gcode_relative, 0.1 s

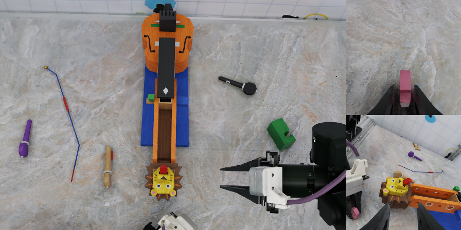R 213 -102 197, 12 95 -29, 90 2 44, 28. L 162 -35 13, 62 -61 -50, -70 -71 0, 19. Camera 1 8 841, 47 -2 -88, 1 -100 2

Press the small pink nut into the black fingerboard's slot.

T1 G91 G1 X-0.4 Y0.6 Z-4.2 A-0.8 B6.2 C-1.7 S27.8
T2 G91 G1 X-8.1 Y12.4 Z2.1 A1.8 B0.6 C-0.1 S19.3
